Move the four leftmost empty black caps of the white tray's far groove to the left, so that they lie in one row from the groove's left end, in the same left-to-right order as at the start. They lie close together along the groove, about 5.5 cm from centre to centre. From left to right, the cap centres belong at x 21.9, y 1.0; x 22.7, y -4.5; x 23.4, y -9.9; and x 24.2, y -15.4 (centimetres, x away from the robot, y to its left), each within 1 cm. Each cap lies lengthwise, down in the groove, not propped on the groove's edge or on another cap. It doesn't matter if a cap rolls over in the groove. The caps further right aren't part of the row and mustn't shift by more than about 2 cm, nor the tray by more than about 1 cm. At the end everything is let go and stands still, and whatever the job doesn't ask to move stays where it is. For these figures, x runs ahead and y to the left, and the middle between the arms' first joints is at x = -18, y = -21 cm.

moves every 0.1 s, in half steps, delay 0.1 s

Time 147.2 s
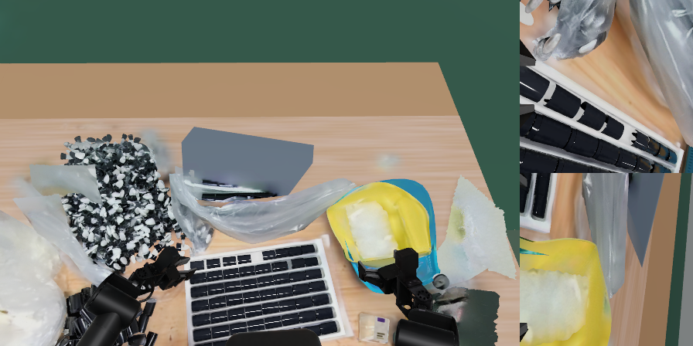C561 R590752323476557579596501528107e587745206 L451794324558571541558500419041e397727224

L501462434500500500540
L499464432500500500540
L497478453498500501531
L498490477498500501518
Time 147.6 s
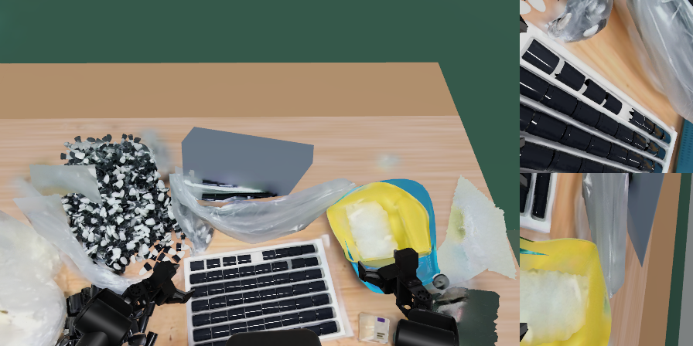C561 R590752323476557579596501528107e587745206 L451786312558570542558500419093e393719214

L498494490500500500507
L499496488
L500498493
hold
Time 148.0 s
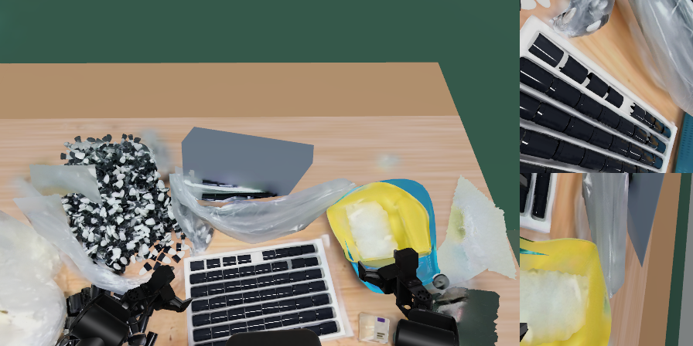C561 R590752323476557579596501528107e587745206 L451785309558571541558500419106e392717211

hold
hold
hold
hold
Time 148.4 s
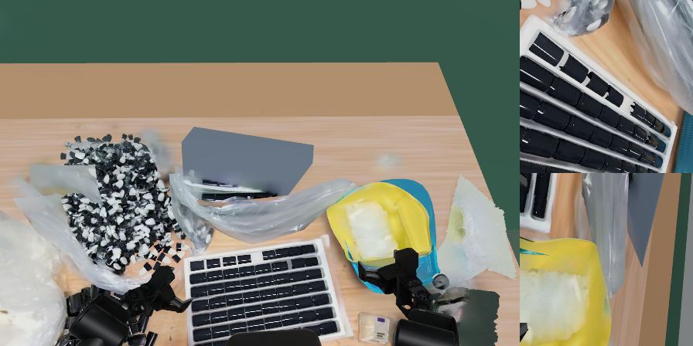C561 R590752323476557579596501528107e587745206 L451785309558571541558500419106e392717211

hold
hold
hold
hold
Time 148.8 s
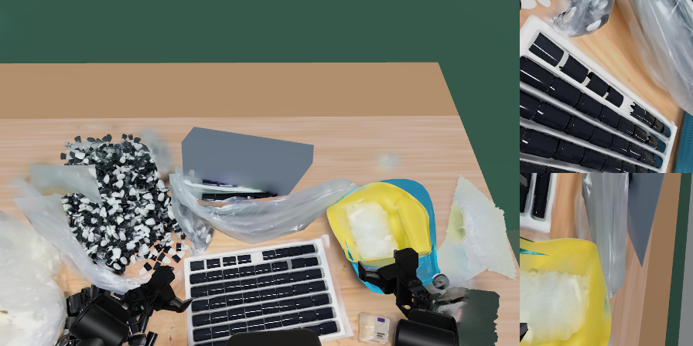C561 R590752323476557579596501528107e587745206 L451785309558571541558500419106e392717211

hold
hold
hold
hold
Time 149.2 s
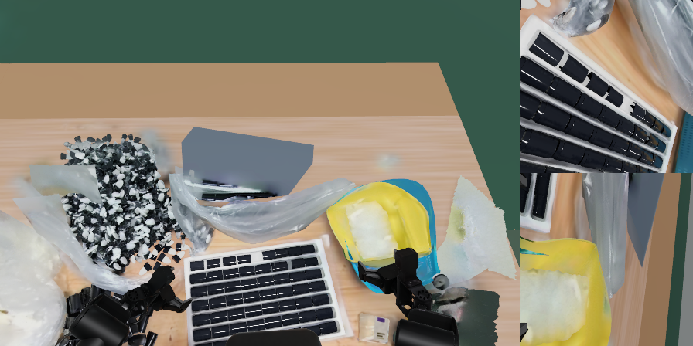C561 R590752323476557579596501528107e587745206 L451785309558571541558500419106e392717211

done
